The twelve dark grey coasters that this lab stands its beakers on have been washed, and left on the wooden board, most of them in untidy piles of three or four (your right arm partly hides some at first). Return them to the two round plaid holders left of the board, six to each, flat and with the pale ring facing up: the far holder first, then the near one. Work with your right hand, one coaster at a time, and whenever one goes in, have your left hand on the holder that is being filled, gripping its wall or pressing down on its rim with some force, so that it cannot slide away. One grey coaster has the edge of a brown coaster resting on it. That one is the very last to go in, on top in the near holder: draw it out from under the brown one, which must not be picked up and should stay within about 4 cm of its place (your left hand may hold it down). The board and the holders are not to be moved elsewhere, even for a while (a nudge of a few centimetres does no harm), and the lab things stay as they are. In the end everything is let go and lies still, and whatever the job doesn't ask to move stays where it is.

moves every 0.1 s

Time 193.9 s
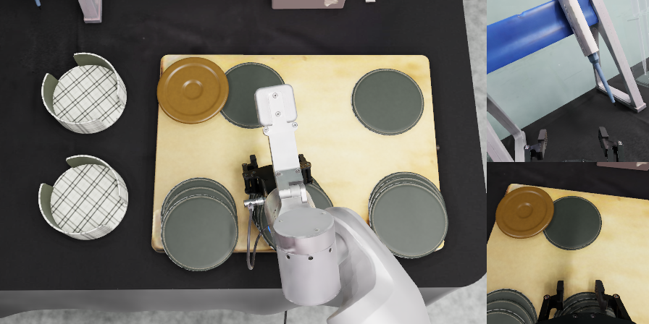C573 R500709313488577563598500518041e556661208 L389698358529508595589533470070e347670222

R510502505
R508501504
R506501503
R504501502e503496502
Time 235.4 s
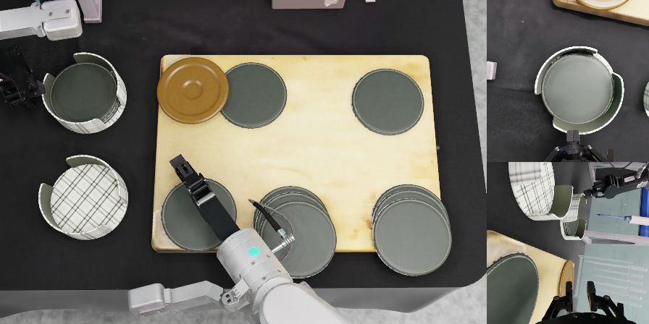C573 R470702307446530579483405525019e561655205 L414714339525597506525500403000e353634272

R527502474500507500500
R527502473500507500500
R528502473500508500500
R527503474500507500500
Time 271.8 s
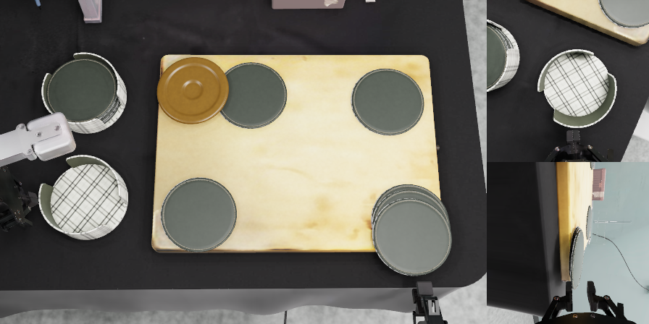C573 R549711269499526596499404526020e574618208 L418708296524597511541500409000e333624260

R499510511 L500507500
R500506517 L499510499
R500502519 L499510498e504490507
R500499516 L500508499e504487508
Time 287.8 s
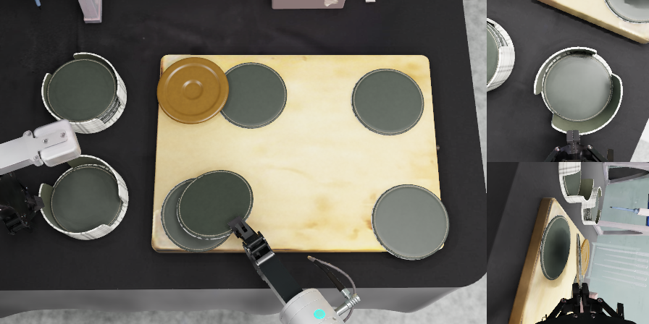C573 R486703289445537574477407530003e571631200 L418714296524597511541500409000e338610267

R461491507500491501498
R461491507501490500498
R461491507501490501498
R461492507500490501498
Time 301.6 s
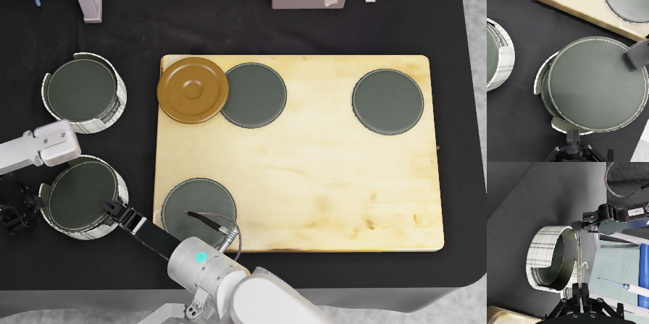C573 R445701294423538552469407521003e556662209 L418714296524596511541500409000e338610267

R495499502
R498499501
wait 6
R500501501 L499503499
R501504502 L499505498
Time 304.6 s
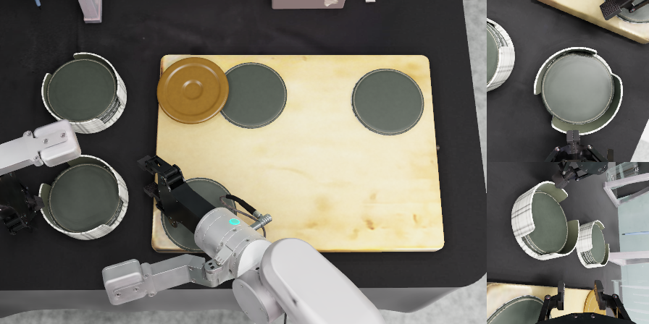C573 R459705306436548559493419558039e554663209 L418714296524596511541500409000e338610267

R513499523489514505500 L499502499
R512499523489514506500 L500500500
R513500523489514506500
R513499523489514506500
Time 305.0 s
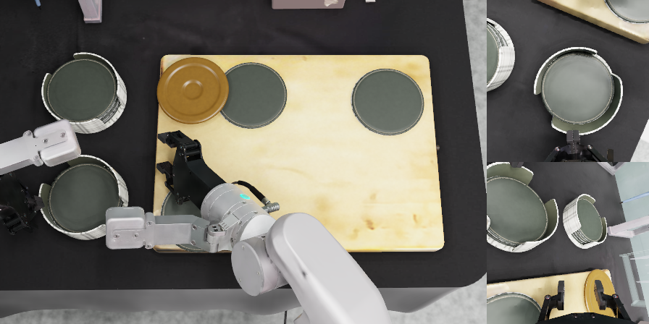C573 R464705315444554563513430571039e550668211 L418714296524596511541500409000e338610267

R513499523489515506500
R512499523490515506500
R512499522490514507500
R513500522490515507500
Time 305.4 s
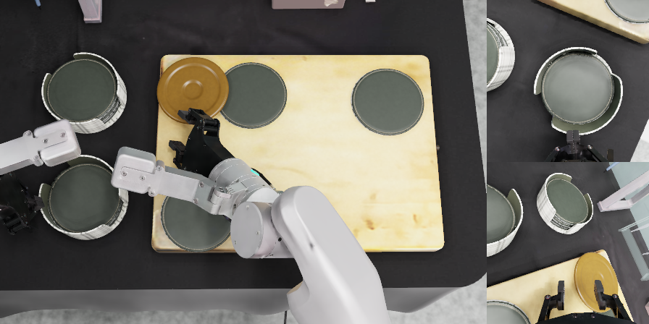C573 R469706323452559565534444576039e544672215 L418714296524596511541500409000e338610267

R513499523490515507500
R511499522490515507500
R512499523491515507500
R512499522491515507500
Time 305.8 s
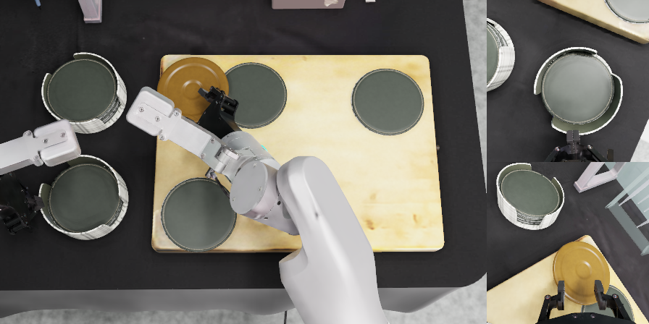C573 R474707331460564566555459573039e537676219 L418714296524596511541500409000e338610267

R513499522491516507500
R512499522492516508500
R511499522492516508500
R512500522492516508500
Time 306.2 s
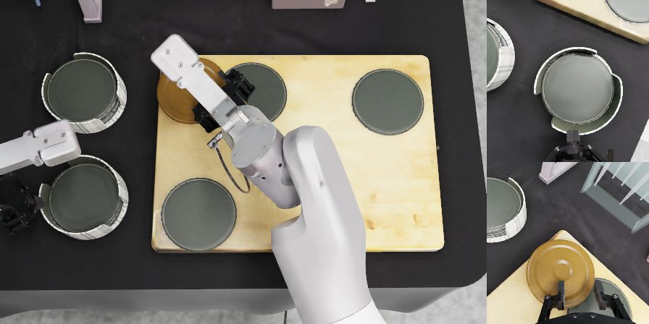C573 R479707339468569565574475562039e529678225 L418714296524596511541500409000e338610267

R512499523493516508500
R513500522492516508500
R511500519493515507500
R509500517495513506500e473503513
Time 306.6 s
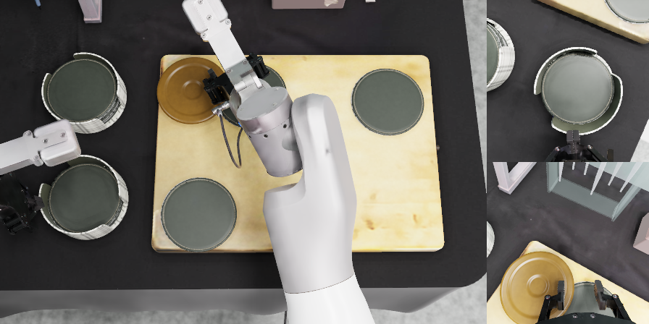C573 R484708347476572565588488546039e520680231 L418714296524596511541500409000e338610267

R506501513495510505500e476502511
R503500508497506504500
R504499507499505503500
R505502506498505502500
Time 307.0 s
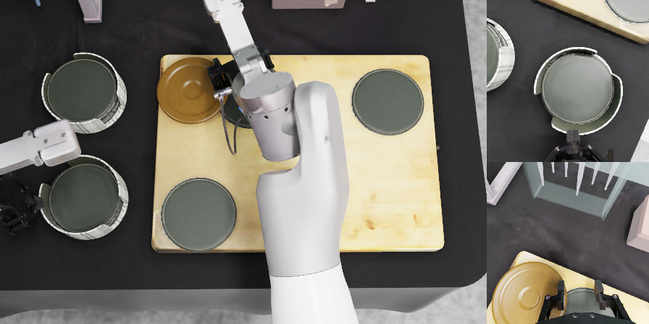C573 R486708351478574564592494539039e514680234 L418714296524596511541500409000e338610267

R504503506497506502500
R504501507498506503500
R504501507498505503500
R505502507498505503500
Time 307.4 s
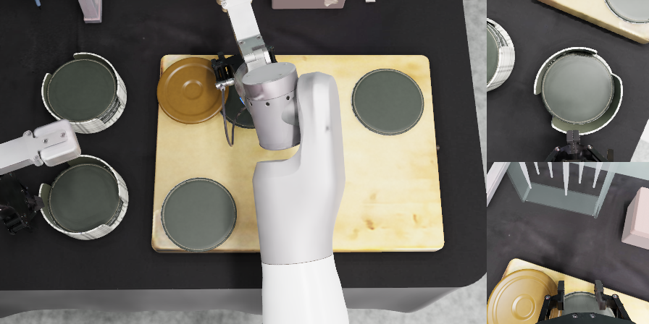C573 R487709353480575563595498532039e510680236 L418714296524596511541500409000e338610267

R503501505499504502500
hold
hold
hold
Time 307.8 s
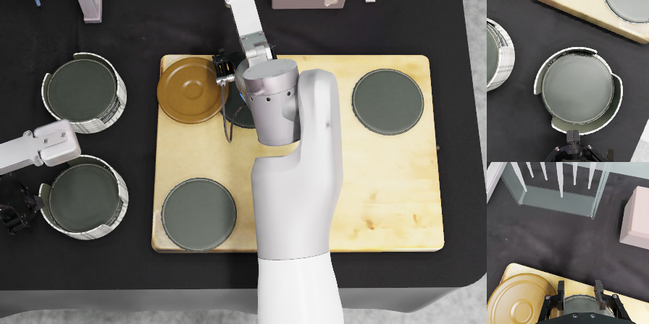C573 R488709354481575563596500529039e508680237 L418714296524596511541500409000e338610267

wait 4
R501507500499500500500
R501513500498500499500
R500513500
R499509501
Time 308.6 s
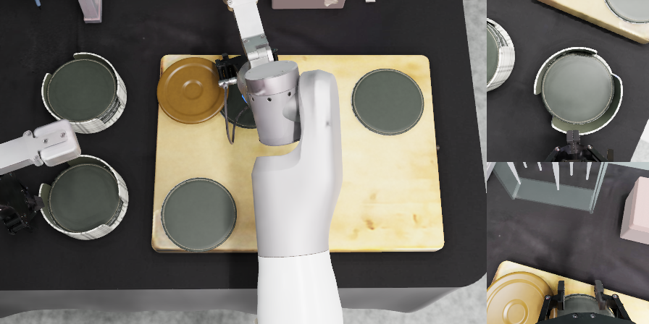C573 R489713354482577562596500529039e508680237 L418714296524596511541500409000e338610267

R499506500
R499506499
R500504498
R501503496
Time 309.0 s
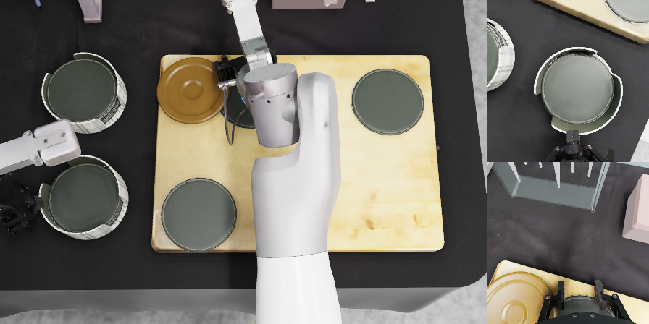C573 R488715354482576562596500529039e508680237 L418714296524596511541500409000e338610267

R503502492
R504502490
R509502484e513504487
R512502478e516505482
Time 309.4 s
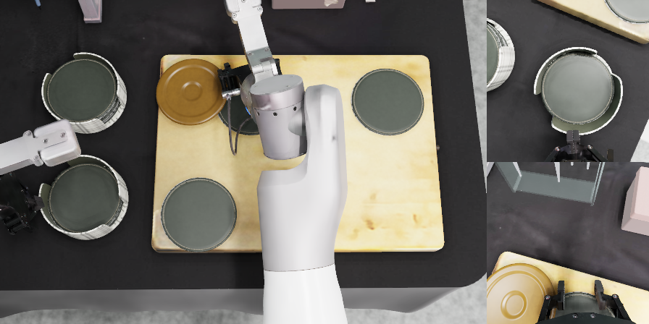C573 R490715350481576562596500529039e510681233 L418714296524596511541500409000e338610267

R515502474
R512502471
R510502471
R507502473
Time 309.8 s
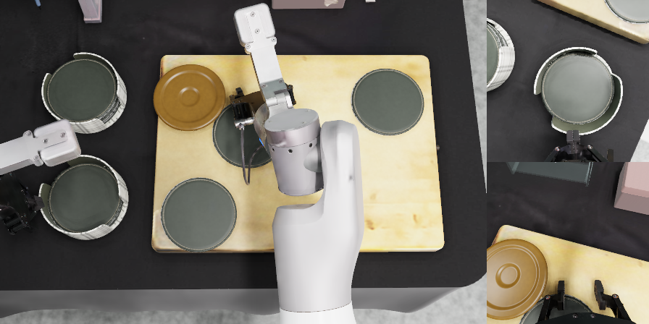C573 R494715340482576562596499529039e514683224 L418714296524596511541500409000e338610267

R504502479
R502496489501499501500
R500490497502499501500
R499489499503508500500
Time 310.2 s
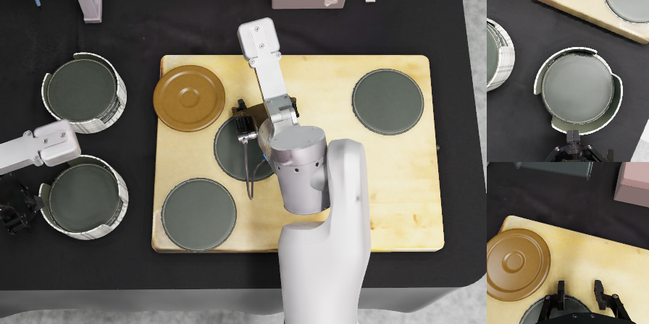C573 R496713336483575564596499527039e513684219 L418714296524596511541500409000e338610267

R497491498503516500500
R489494496502518503500
R491494497501519502500
R491494497501519502500
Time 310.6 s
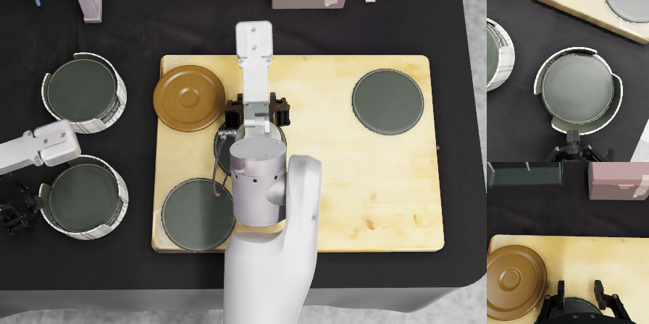C573 R494711335501574568600498501039e494685216 L418714296524596511541500409000e338610267

R491494496502519502500
R494496498502511501500
R496497499501503500500
R498498500
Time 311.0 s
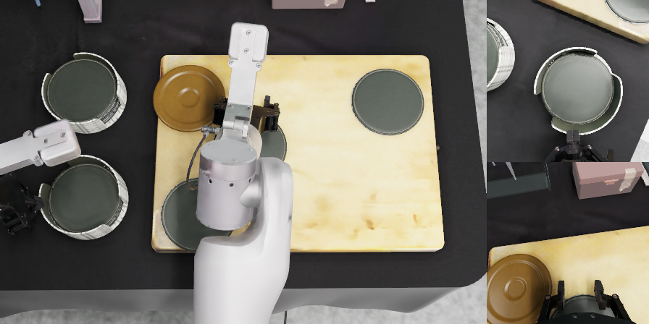C573 R493710335509573568599500487039e488684215 L418714296524596511541500409000e338610267

hold
hold
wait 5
R497500499500492500500
R493500497500484500500
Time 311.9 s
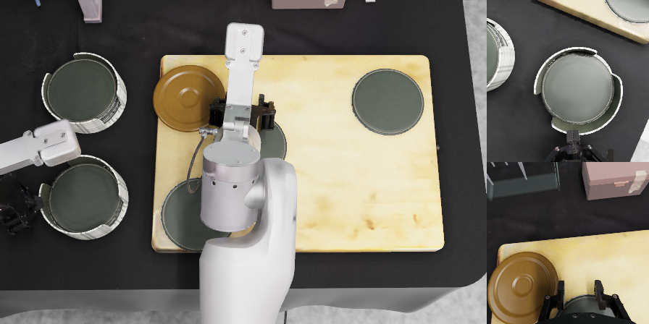C573 R490709335502572569600502496039e493685215 L418714296524596511541500409000e338610267

R497501496501482498500
R496501496501482498500e559499502
R496502497500481498500e560495505
R499501498501481497500
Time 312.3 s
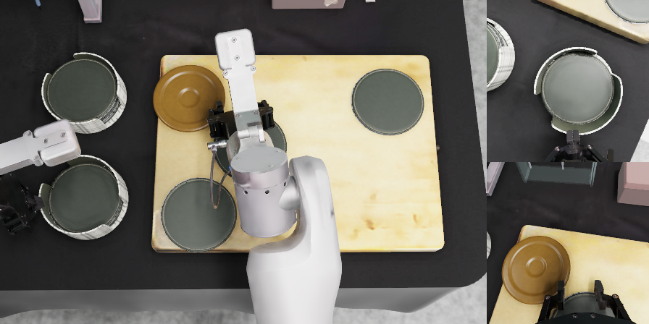C573 R487709333483572568597501523039e515684215 L418714296524596511541500409000e338610267

R497500498501482499500
R497503497500482499500
R497503498501481499500
R498503498501481498500
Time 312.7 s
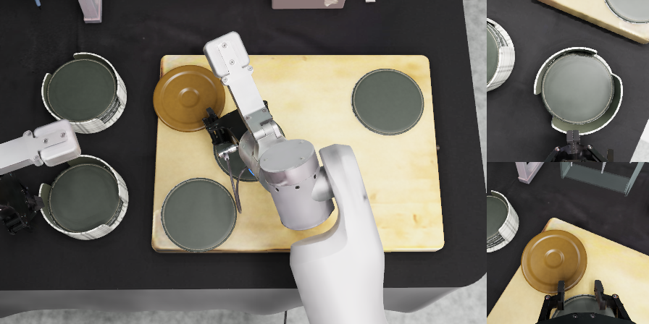C573 R483709331465570562587501549039e532678219 L418714296524596511541500409000e338610267

R498504498500482498500
R497502499500482499500
R501507500500490499500e521483511
R505511502e510492504
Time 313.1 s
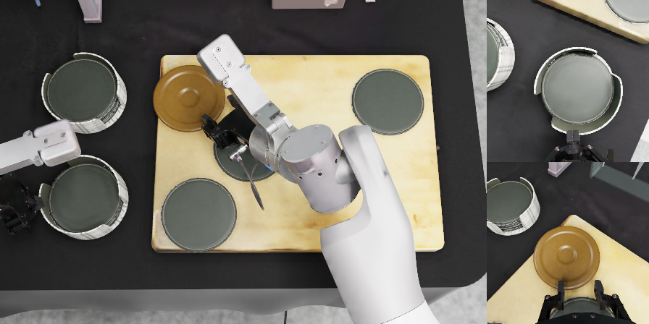C573 R482711331454570554576500565039e543671223 L418714296524596511541500409000e338610267

R504513501499500498500
R503510502498501498500
R502507502
R501505501
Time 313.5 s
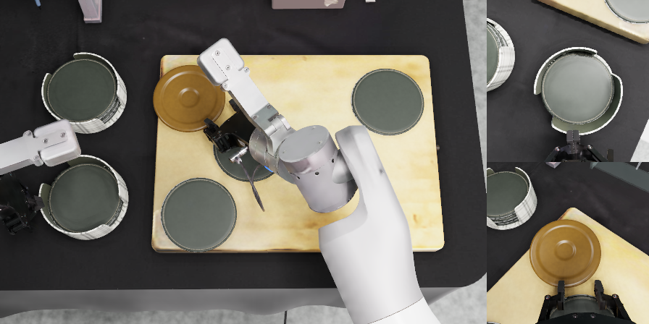C573 R482714331455572553576500565039e543671223 L418714296524596511541500409000e338610267

R503504500
R504503498
R508503493
R512502488
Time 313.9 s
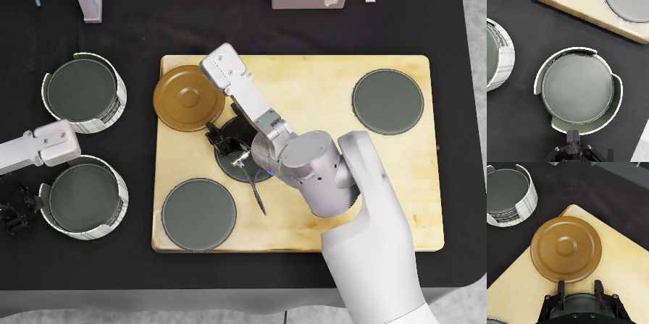C573 R483714329455572553576500565039e544671221 L418714296524596511541500409000e338610267

R518502480501500500500
R521502474502500501500
R523502471502501502500
R523503470501501502500
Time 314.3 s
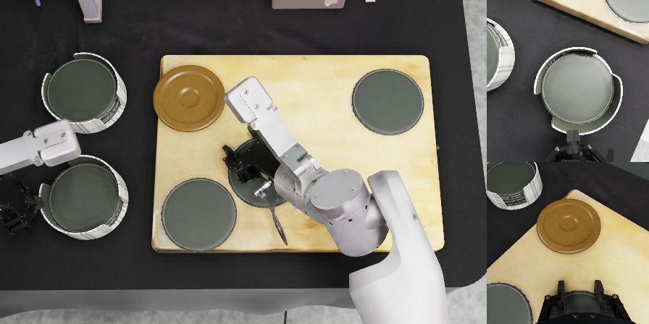C573 R490714319452568555576500565039e550667209 L418714296524596511541500409000e338610267

R524504470501501501500
R525504469
R524506468e517476469
R524505469e516475471
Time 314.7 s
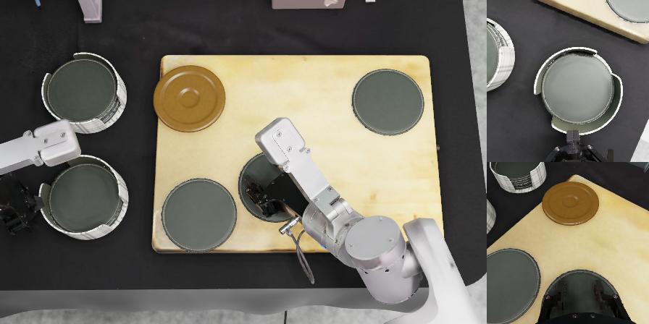C573 R498713308452566557576500565039e556660197 L418714296524596511541500409000e338610267

R522505471
R520505473
R512499484
R505493494
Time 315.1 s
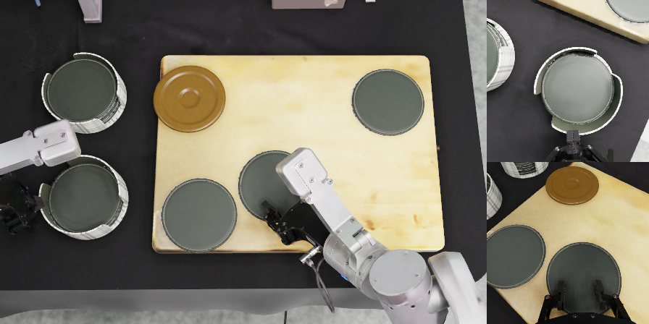C573 R503713300452568556576500565039e558655189 L418714296524596511541500409000e338610267

R493493503500507499500
R483494508500515499500
R473496507499517501500
R472494508500517501500
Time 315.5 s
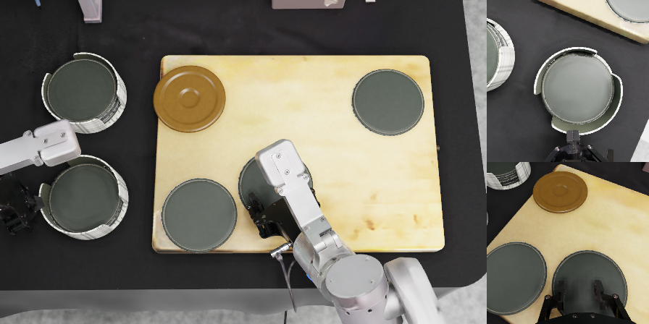C573 R498712302466569564588499548039e549663187 L418714296524596511541500409000e338610267

R473494509500517501500
R472494508500517501500
R472494509500518501500
R471494508499518502500
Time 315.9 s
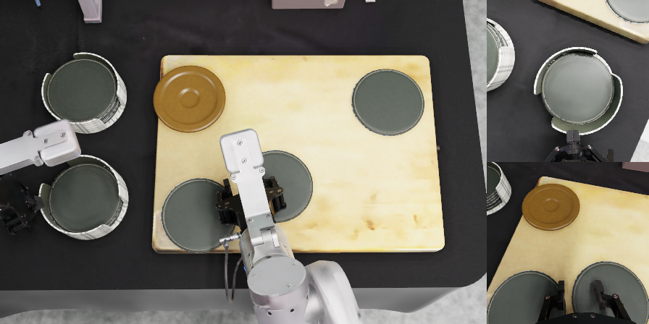C573 R489711305485570569597498523039e529677188 L418714296524596511541500409000e338610267

R480495506500510502500e466515506
R483496505500508502500e473510507
R489499506499511499500
R482500504498511501500
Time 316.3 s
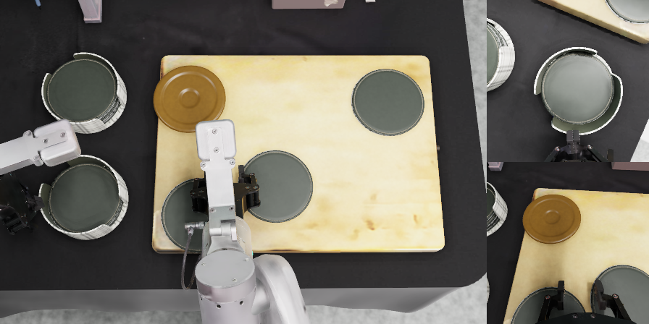C573 R483709308495570571600499508039e514682190 L418714296524596511541500409000e338610267

R488500503499506501500
R491501502499504500500e491503506
R494501503499506499500e494502507
R491500503500505500500
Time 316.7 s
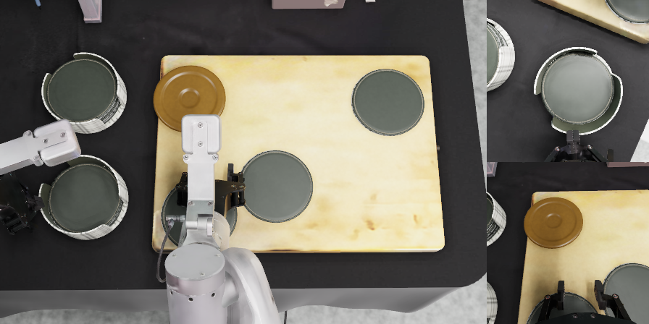C573 R480709308500571570600500500039e507684192 L418714296524596511541500409000e338610267

R491500503500505501500
R493501502499506500500
R492501503499506500500e492502509
R493501502499503500500e503502510
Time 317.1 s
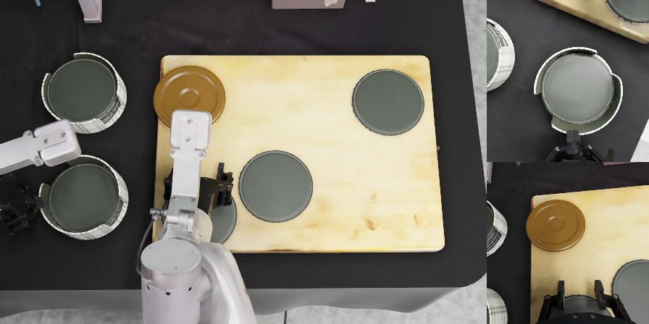C573 R476709309505572570600501492039e502684194 L418714296524596511541500409000e338610267

R498501502
hold
R501502501
hold
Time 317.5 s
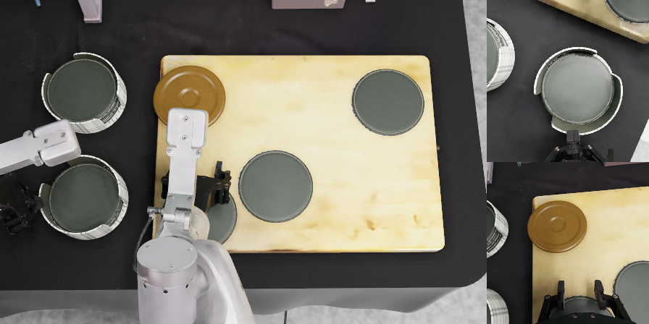C573 R476709310505572570600500492039e503685195 L418714296524596511541500409000e338610267

hold
hold
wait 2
R501506499498500500500
R501513499496500500500
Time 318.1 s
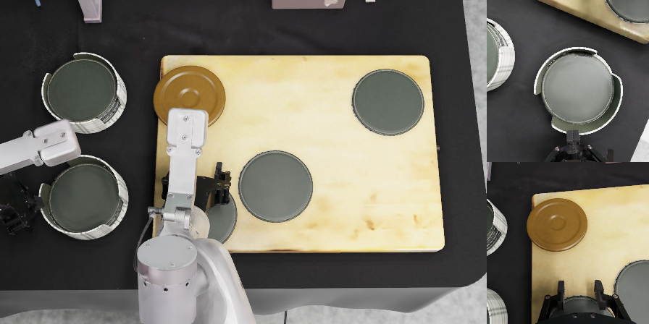C573 R476711309505573568600500492039e504685196 L418714296524596511541500409000e338610267

R501513499496501500500
R500510500e513501509
R500507500498500501500e519501511
R502504501
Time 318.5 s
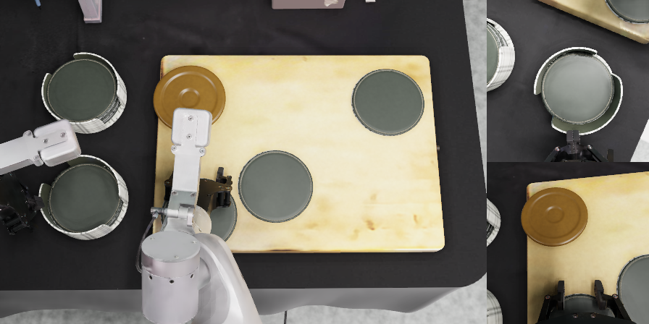C573 R476715309505575566600500492039e507685198 L418714296524596511541500409000e338610267

R500501499
R500502496
R499502493e511499501
R499501491e512499500
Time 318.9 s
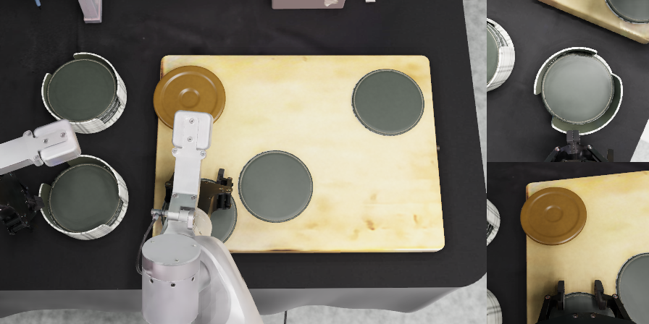C573 R477715308505575566600500491039e510685198 L418714296524596511541500409000e338610267

R499501489
R498502487
R498495491502500500500
R499489496506500499500
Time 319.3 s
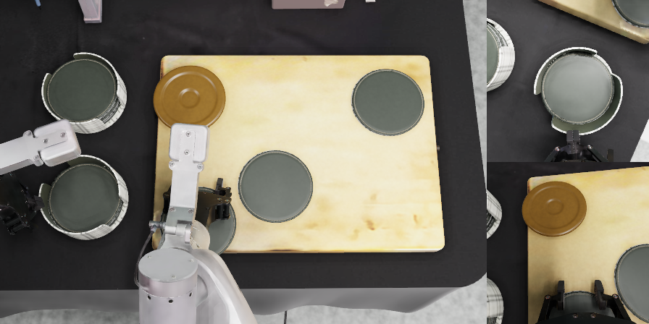C573 R476714305506574567600500491039e513684196 L418714296524596511541500409000e338610267

R511488507505496500500e524496503
R521492514501491500500
R533490522501492499500
R532490522501492499500
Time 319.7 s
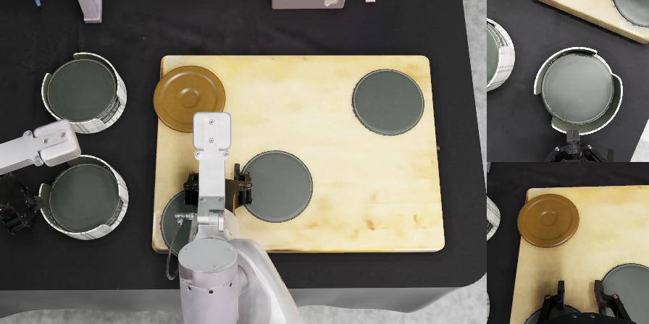C573 R484711310498573569600501503039e524681199 L418714296524596511541500409000e338610267

R521493514501495499500
R519495512500496499500e529489514
R516498511499495500500e533486515
R522496515501495498500
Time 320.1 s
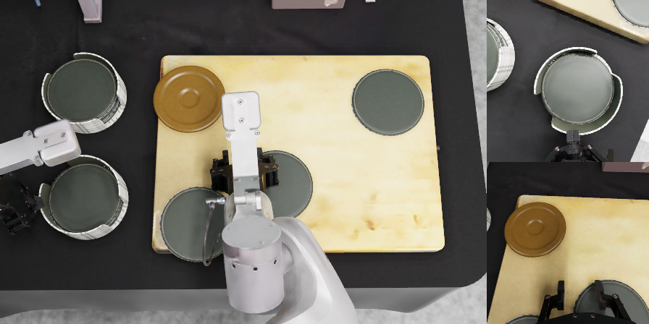C573 R491710314493573568599500510039e536677204 L418714296524596511541500409000e338610267

R513497509501497499500
R511499507500498499500
R509500506500497500500
R511499507e520487508
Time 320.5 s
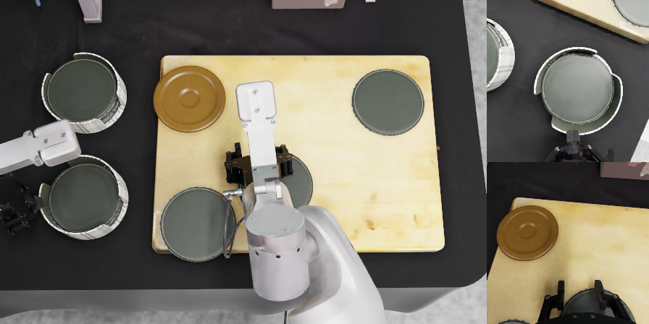C573 R495709317490573568599500514039e542674206 L418714296524596511541500409000e338610267

R510499506500498500500e519487508
R508499505
R507500504500498500500
R507499505
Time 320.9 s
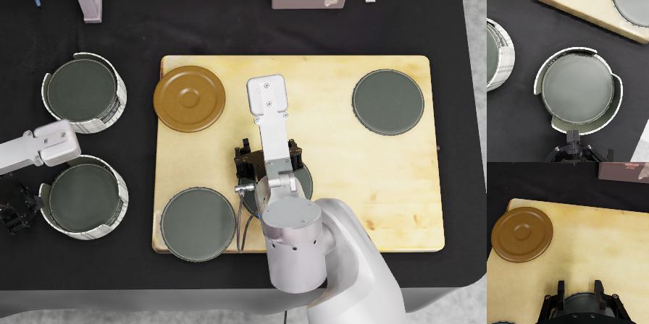C573 R497710319488573567599500517039e547670208 L418714296524596511541500409000e338610267

R508499505500498499500e512490507
R504499503e510492506
hold
hold
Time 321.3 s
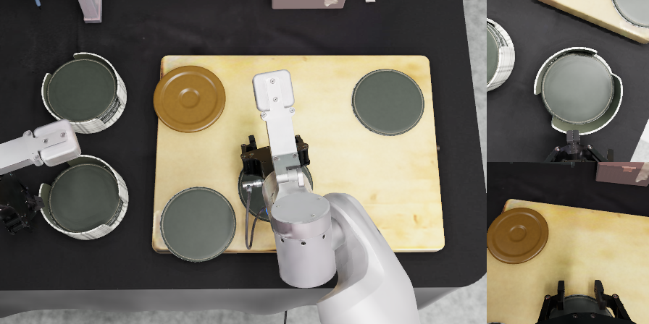C573 R499709320488573567598499518039e550668210 L418714296524596511541500409000e338610267

hold
hold
R500507500498500500500
R500513500495500500500
R499513500496500500500
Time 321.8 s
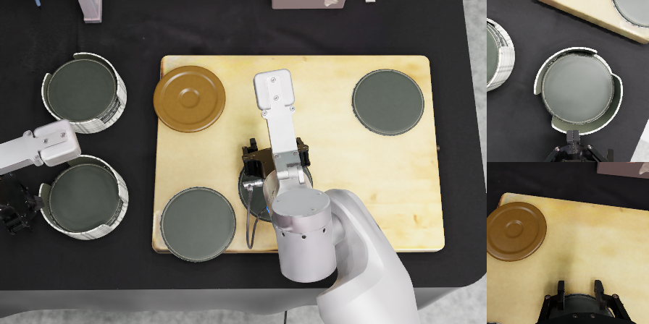C573 R499712320488575565598500518039e549668211 L418714296524596511541500409000e338610267

R499509501498500499500
R498507500
R499505500e505495506
R499503498e508493504
